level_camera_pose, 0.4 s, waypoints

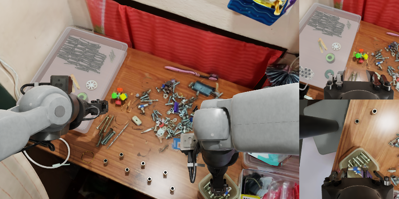R 180 840 196, 16 97 -19, 7 18 98, 34. L -149 783 417, 17 84 52, 99 -14 -9, 55. Camera 914, 0 87 49, 100 0 0
R545710299516597481507518598034 L463696354517584552599486491055

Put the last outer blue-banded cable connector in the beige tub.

R545716300516597482507517598000 L463696354517584552599486491056
